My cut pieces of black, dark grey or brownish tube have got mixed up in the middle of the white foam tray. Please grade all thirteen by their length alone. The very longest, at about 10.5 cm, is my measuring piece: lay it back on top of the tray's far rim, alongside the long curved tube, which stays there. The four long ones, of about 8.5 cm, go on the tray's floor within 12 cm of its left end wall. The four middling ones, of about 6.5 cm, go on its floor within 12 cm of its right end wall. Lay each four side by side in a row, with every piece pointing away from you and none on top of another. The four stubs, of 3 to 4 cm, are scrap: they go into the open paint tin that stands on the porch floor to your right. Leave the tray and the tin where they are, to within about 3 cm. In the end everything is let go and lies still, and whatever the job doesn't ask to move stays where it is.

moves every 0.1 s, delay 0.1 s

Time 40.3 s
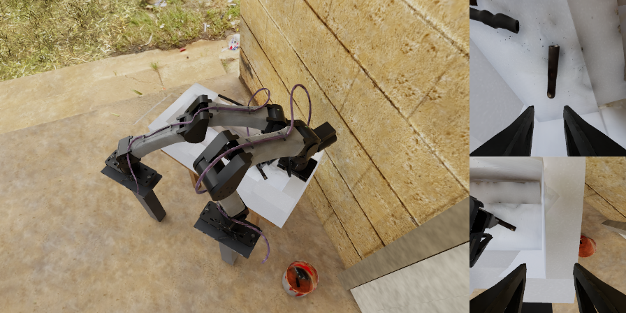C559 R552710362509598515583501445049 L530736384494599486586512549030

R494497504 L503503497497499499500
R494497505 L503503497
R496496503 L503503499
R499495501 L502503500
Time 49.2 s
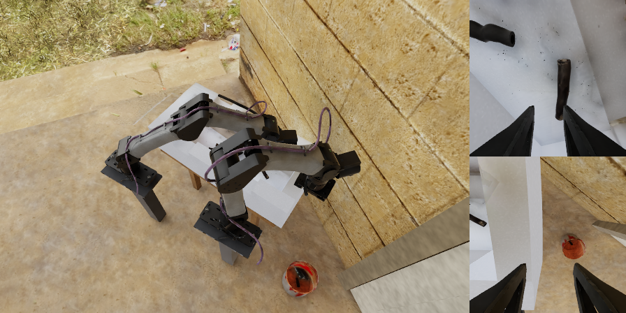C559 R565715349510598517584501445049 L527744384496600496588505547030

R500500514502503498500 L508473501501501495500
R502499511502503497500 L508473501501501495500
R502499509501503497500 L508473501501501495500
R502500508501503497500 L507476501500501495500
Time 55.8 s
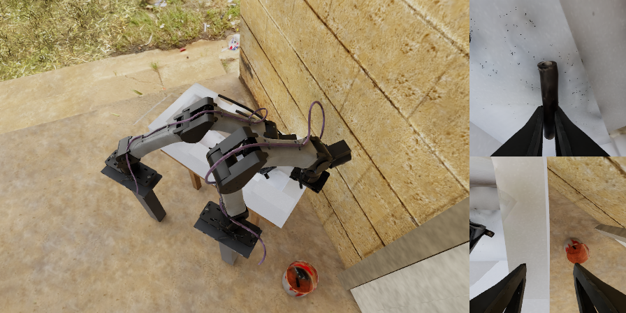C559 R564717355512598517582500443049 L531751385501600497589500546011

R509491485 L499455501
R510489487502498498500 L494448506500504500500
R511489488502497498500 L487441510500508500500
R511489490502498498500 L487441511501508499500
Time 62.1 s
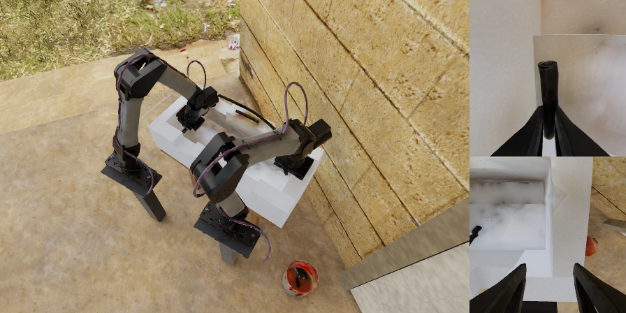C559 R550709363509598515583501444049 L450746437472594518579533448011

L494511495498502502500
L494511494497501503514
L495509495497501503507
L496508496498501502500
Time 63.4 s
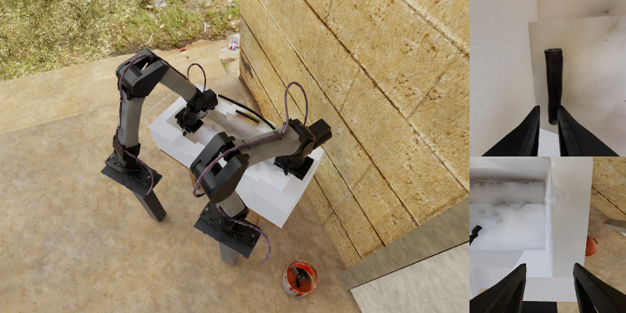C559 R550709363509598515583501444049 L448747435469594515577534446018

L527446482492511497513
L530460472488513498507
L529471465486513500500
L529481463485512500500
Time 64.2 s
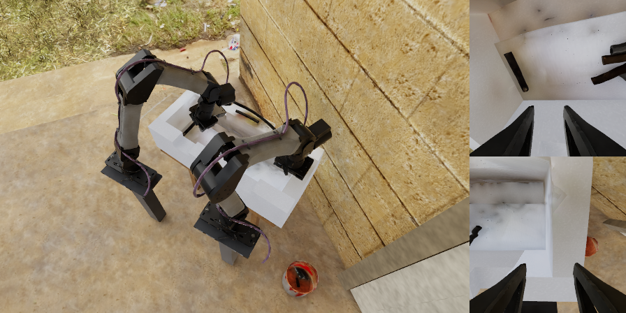C559 R550709363509598515583501444049 L468731423475597508562522425030

L532495464485511500500
L532495463485511500500
L532495463485511500500
L531495462485512500500
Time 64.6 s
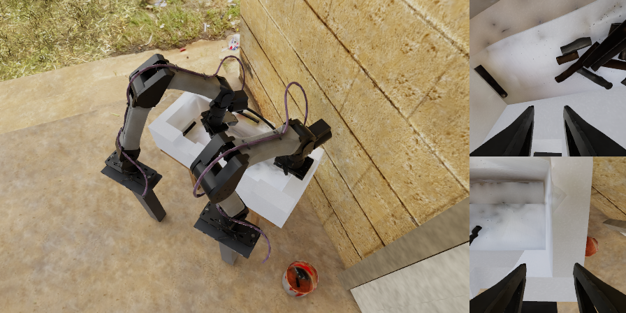C559 R550709363509598515583501444049 L479731415476597501552513415030

L530494462485512500500
L529494462485512501500
L529494462485512501500
L526496463486511501500
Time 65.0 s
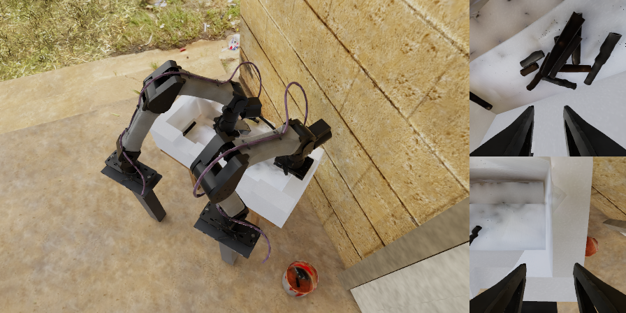C559 R550709363509598515583501444049 L490731406477597494540504408030

L522497466487510502500
L516496470488508502500
L512499475490506502500
L507500478491504502500
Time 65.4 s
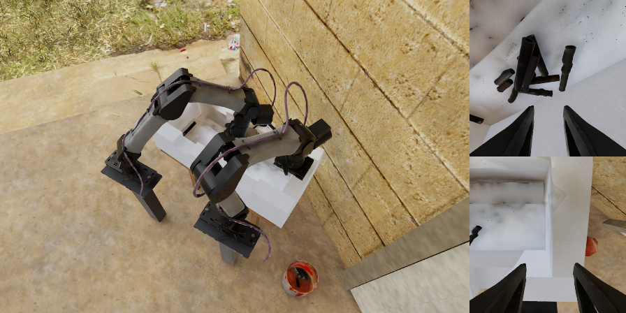C559 R550709363509598515583501444049 L499732399477597488530496405030

L506501481492503502500
L506501483493503502500
L506500484494502501500
L503498485495502501500
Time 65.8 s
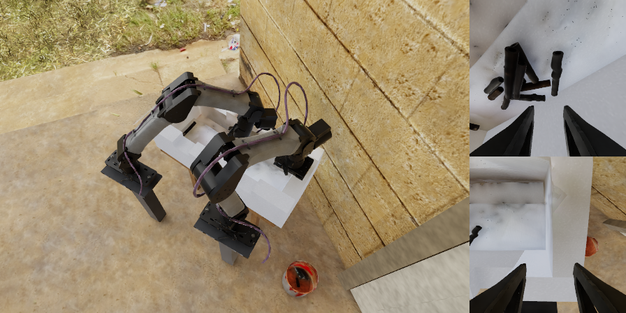C559 R550709363509598515583501444049 L501735397476596485527492404030

L501499486495501501500
L501501488496501501500
L501503489496500501500
L501502490496500501500
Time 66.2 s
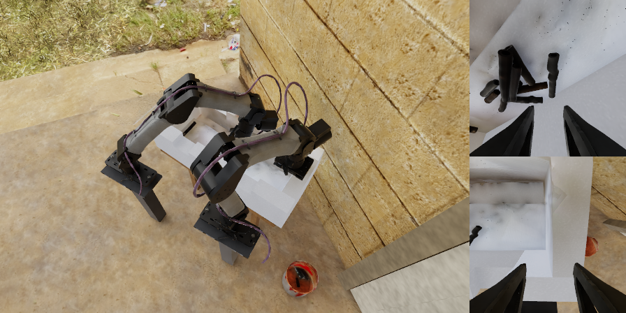C559 R550709363509598515583501444049 L502735396475596485527492404030

L502501490496500500500
L502499490496500500500
L502499490496500500500
L502499490496500500500
L502499490496500500500
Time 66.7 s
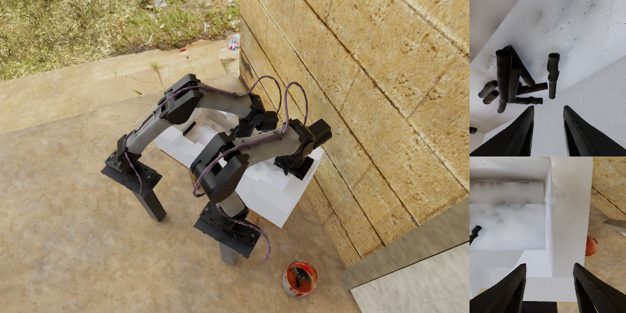C559 R550709363509598515583501444049 L502736395474595484527491404030

L502498491497501500500
L502498494
L501497497
L499498499
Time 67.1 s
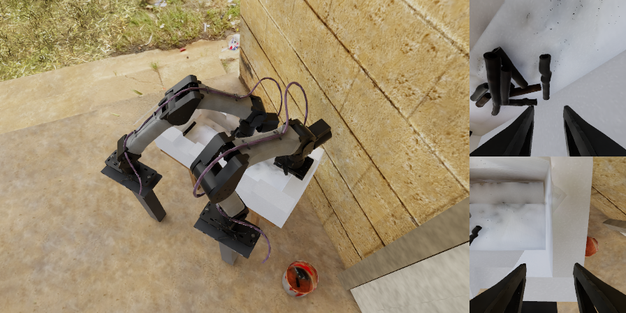C559 R550709363509598515583501444049 L503736393475595482526489404030

L498499500
L498499501
hold
hold
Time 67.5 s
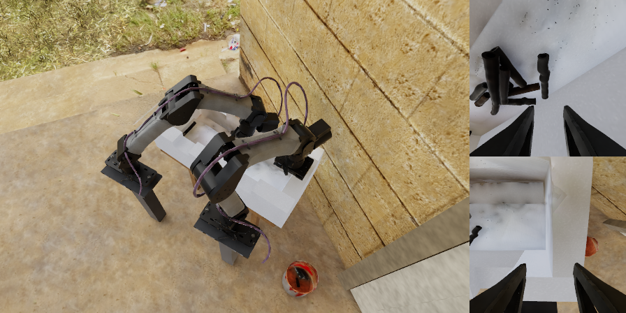C559 R550709363509598515583501444049 L502736393475595481526488404030

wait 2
L499505501
L498509501
L496519500
L495526500
L497526500
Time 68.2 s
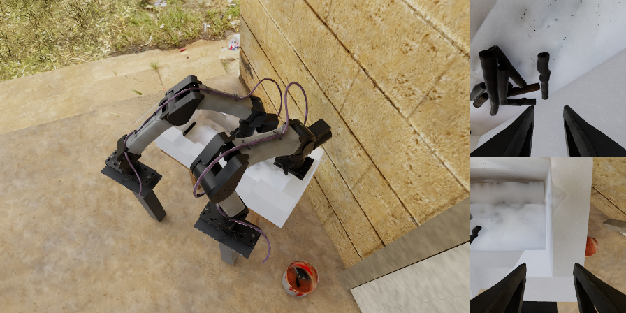C559 R550709363509598515583501444049 L501738393473595481526488404030

L501524501
L503520502
L503518501
L502516501
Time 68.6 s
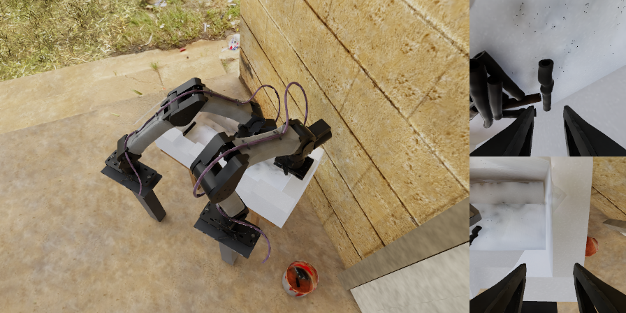C559 R550709363509598515583501444049 L500744392473594481526488404030

L501515501
L500514500
L500515500
L500512500
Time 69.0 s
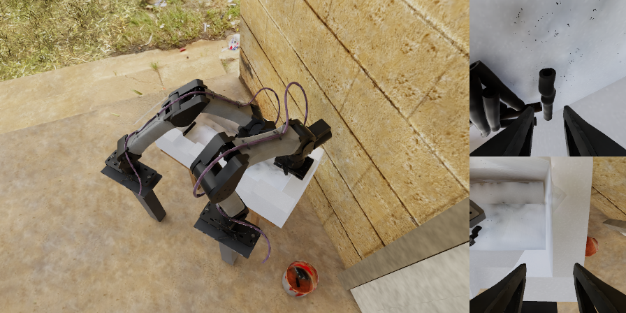C559 R550709363509598515583501444049 L501747392473595481526488404030

L500511500
L500510499
L500508499
L499508499
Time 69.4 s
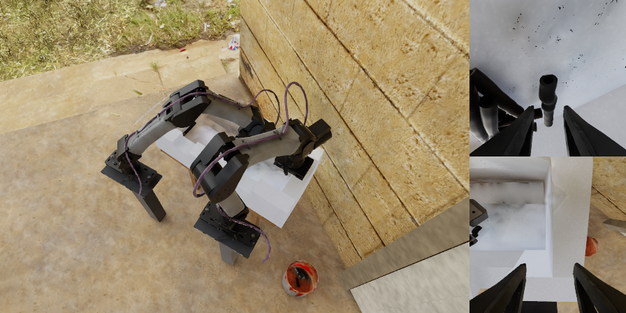C559 R550709363509598515583501444049 L501749392474595481526488404030

L499507499500500500495
L499506499500500500495
L499506499500500500495
L499504499500500499495
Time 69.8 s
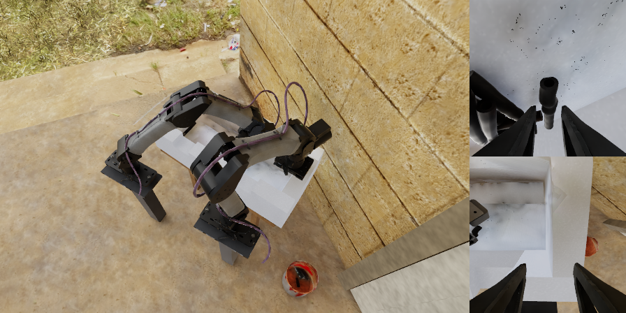C559 R550709363509598515583501444049 L501749392473595481526488404026

L500503499500500499495
L500502499500500499495
L502500500501500499495
L501499500500500499495
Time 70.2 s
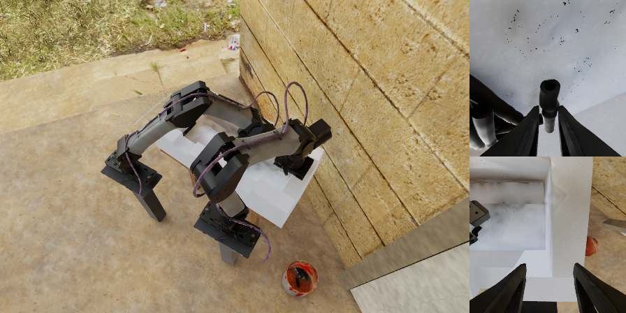C559 R550709363509598515583501444049 L501751392474595481526488404019

L501499500500500500495
L500499499500500500495
L500499499500500500495
L500499500500500500495
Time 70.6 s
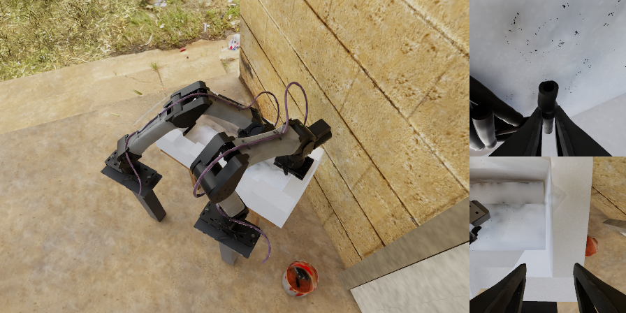C559 R550709363509598515583501444049 L501751392474595481526488404012

L500499500500500500495
L500499500500500500495
L500499500500500500508
hold
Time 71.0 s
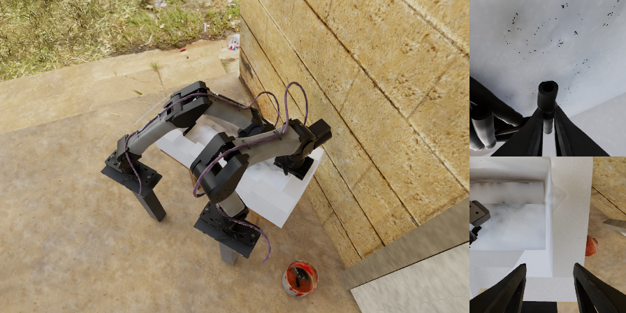C559 R550709363509598515583501444049 L501751392474595481526488404011

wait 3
L500492501
L500486502
L500467502
L500447502
L502428503
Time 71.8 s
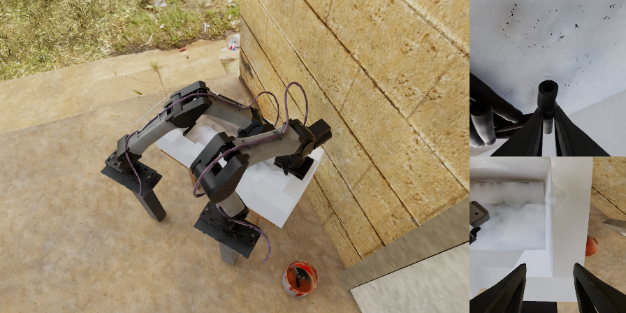C559 R550709363509598515583501444049 L500749392472594481526488404011

L503416503
L493422508503496498500
L480434513504493499500
L468452521506489500500
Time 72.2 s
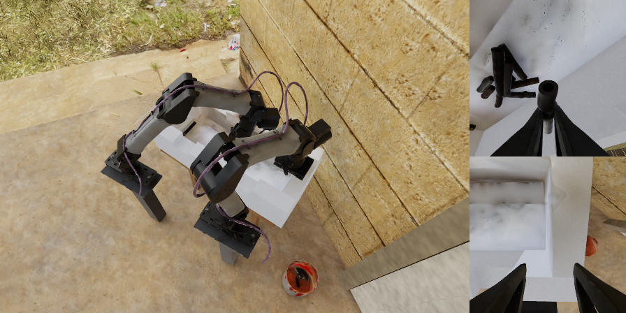C559 R550709363509598515583501444049 L503728393478596482526488404011

L463466529507486499500
L462479534509484499500
L467486536510484496500
L473491537512484494500
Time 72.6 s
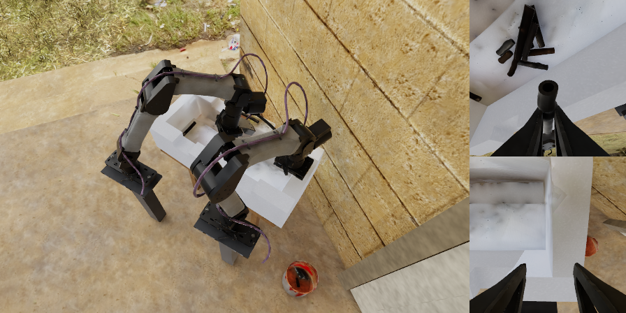C559 R550709363509598515583501444049 L490718399479596483537492408011

L475493538512485492500
L476494540513485491500
L476494540513485491500
L477494540514485491500
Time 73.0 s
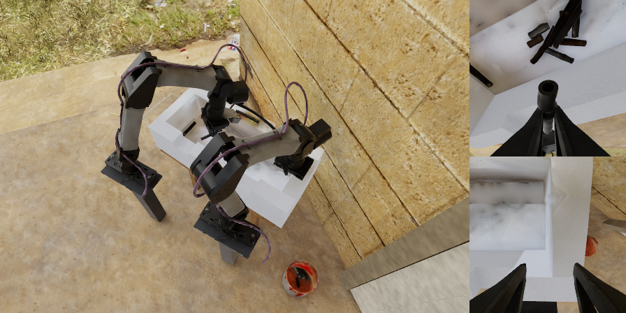C559 R550709363509598515583501444049 L479718408484598488551497414011

L478494540514485491500
L477495540514485492500
L476495541514484492500
L475497541514484492500
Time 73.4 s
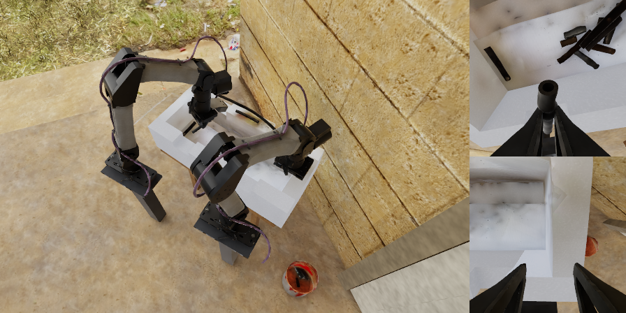C559 R550709363509598515583501444049 L470717418491599495563501423011

L474499541514485493500
L477506539514485493500
L480513538514486493500
L487522531513488493500
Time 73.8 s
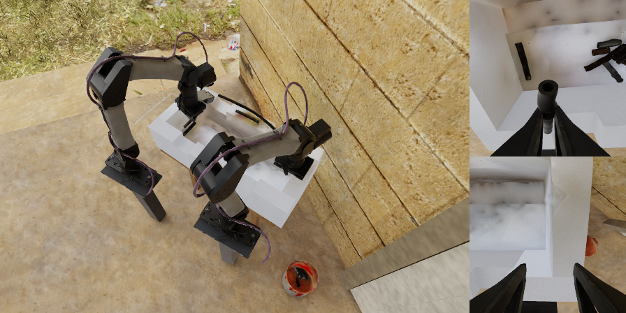C559 R550709363509598515583501444049 L459720427496600502575504434011

L494524527512490494500
L501519524511493494500
L505515522510495495500
L505514519509496496500
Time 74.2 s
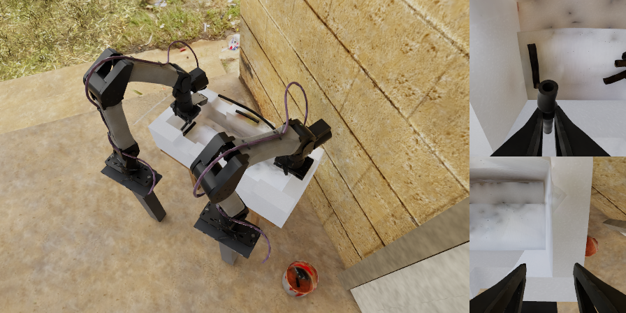C559 R550709363509598515583501444049 L455728430499600507580505440011

L503515516507497498500
L501515513505497499500
L502512513505497499500
L501510512505497499500
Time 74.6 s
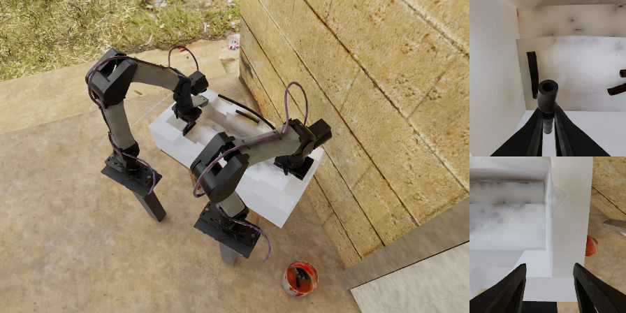C559 R550709363509598515583501444049 L456732432500600510580505440011

L500509512504497499500
L500509511504497499500
L499510511504497500500
L499507510504497500500
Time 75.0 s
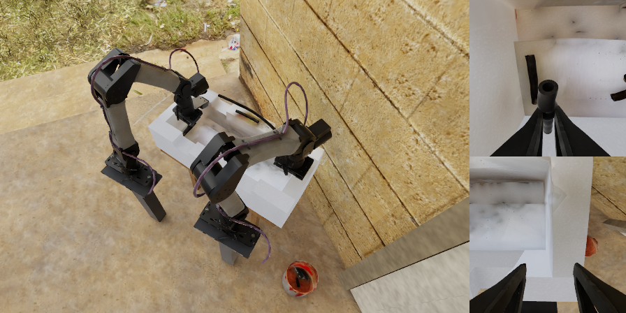C559 R550709363509598515583501444049 L456735432501599510580505441011

L500504510504497500500
L500502510504497500500
L499502509503497500500
L499502509503497500500
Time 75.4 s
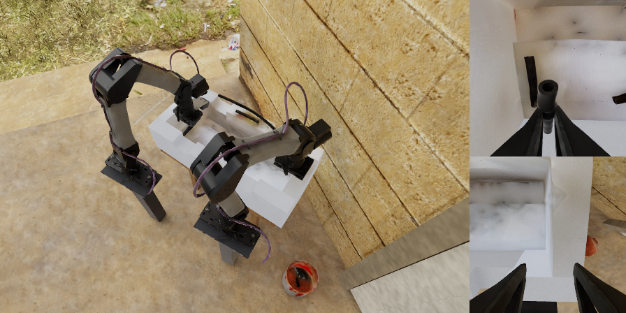C559 R550709363509598515583501444049 L456736433501599511580505441011

L498501509503497500500
L499501508503498500500
L499500505
L499500502
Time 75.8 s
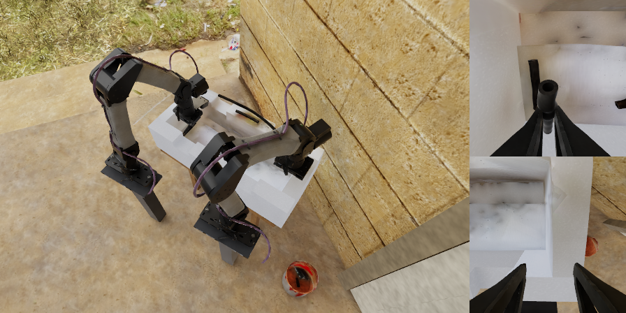C559 R550709363509598515583501444049 L456736434501599513582506442011

L499500501
hold
hold
hold
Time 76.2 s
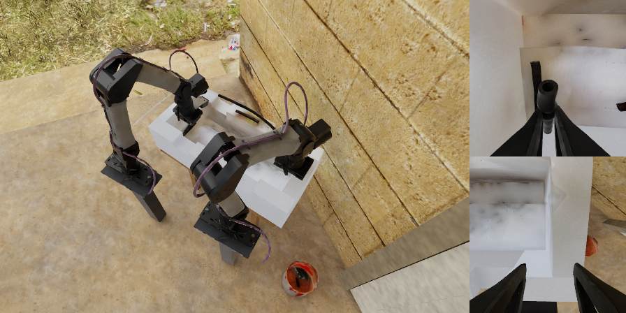C559 R550709363509598515583501444049 L456736435501599514582507443011

hold
L500507498499500499500
L501514497498500497500
L502524497496500495500
L505530498495501493500
L508527501497501494500
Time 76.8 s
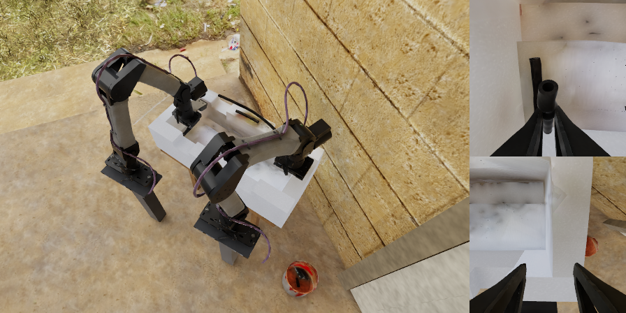C559 R550709363509598515583501444049 L454742434501599511583506444011

L511522503499502494500
L512514505501503495500
L510511503500503495500
L510509502500502495500
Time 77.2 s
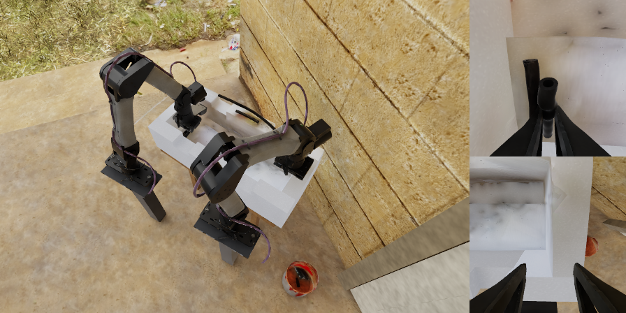C559 R550709363509598515583501444049 L454748434502600509583504445012

L509506501500502496500
L509504500500502496500
L509503500500502496500
L509502500500502496514
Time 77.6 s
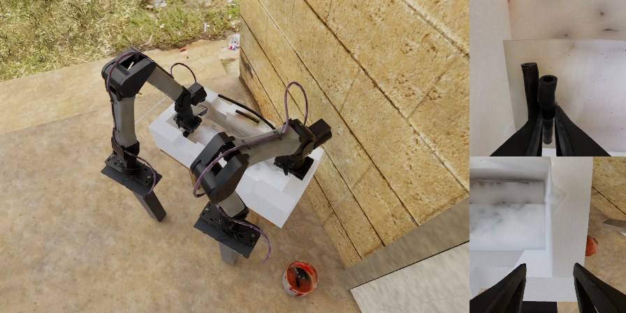C559 R550709363509598515583501444049 L454749434502600510583503444011

L509502500500502496507
L506501499499502497500
L502500499
L500500498
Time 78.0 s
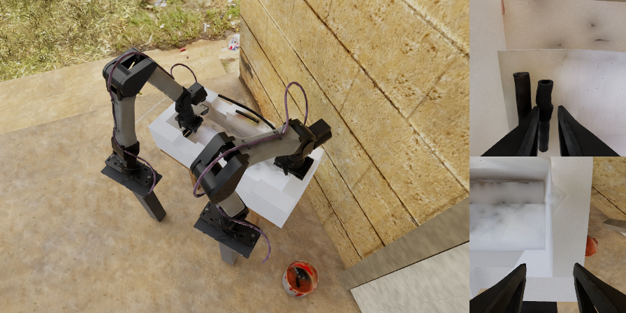C559 R550709363509598515583501444049 L457750435507599511583500444019

L499500498
L499499498
R495501504500499500495 L498492499
R490502509499498500495 L498485499
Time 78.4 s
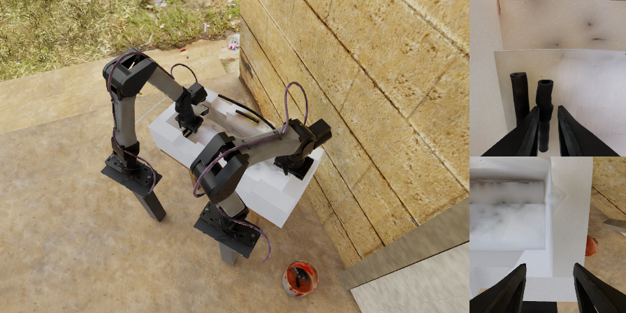C559 R550709363509598515583501444049 L457750435507599510582500443019

R483504515499494499495 L499470500
R477507519498491499495 L502455503503500499500
R480506515498492499495 L504452506504500498500
R481505515498490498495 L502450505505500497512
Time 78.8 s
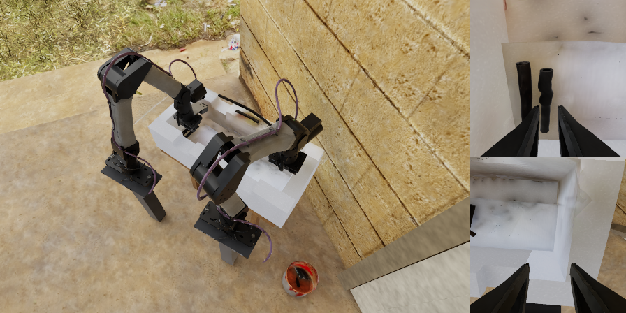C559 R544711368507599515588501452042 L456744434507599509582500443019

R481504516499487497495 L497452502503499499512
R482505514498487497495 L496458500502499499507
R481506515498485497495 L495455502503499499500
R480506517498483497495 L494453503504500499500
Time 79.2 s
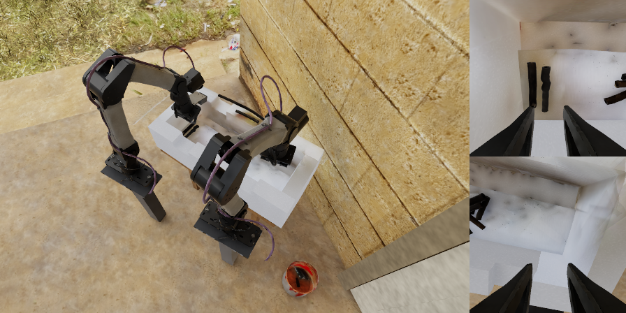C559 R537712374505599514593501464035 L457731435509599512582499443030

R483507514498485498495 L493459503503500499500
R481508516497482498500 L489457505504499498500
R479509518497480498500 L484456505504499498500
R483507515497483498500 L486465504503499499500
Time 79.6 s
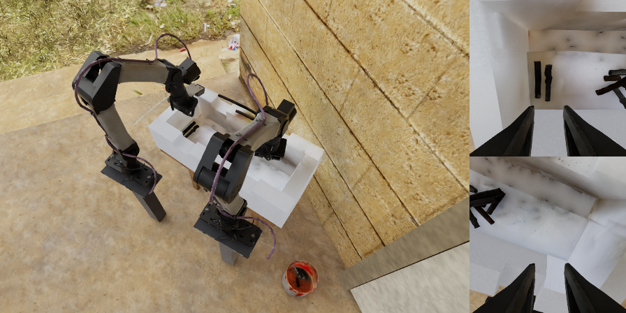C559 R530713380503599514598500481030 L455720436511598514582499443030

R483506517498482497500 L484471506504500499500
R482505521499480497500 L482479506503501499500
R475505528499476496500 L478485506503500499500
R474504531499474496500 L479488507504501498500
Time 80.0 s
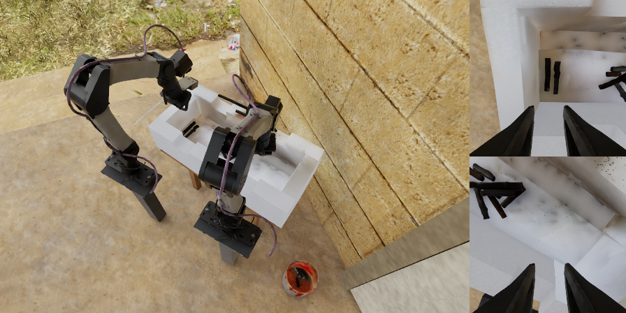C559 R522717385500599510600500502030 L449714438511598516583500444030

R475503532500474496500 L483494504503501498500
R476503531500474497500 L485499503502502498500
R475504530500474497500 L490502502502502498500
R474504530499474497500 L494502503503501498500
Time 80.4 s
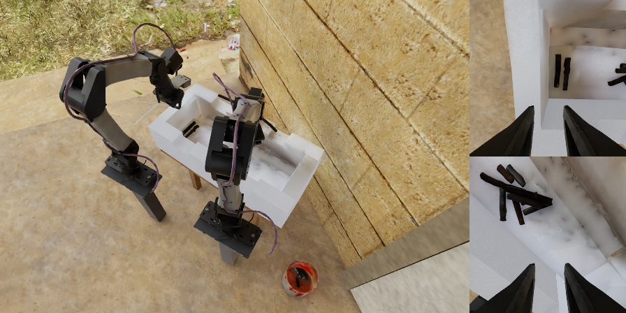C559 R512719394498600507596500528030 L443714438511598516583500444030

R473505530499473497500 L499500504504501498500
R473506530499473497500 L501499505505501497500
R473508529499473497500 L501497506505500497500
R473510528499473498500 L501497505504500497500
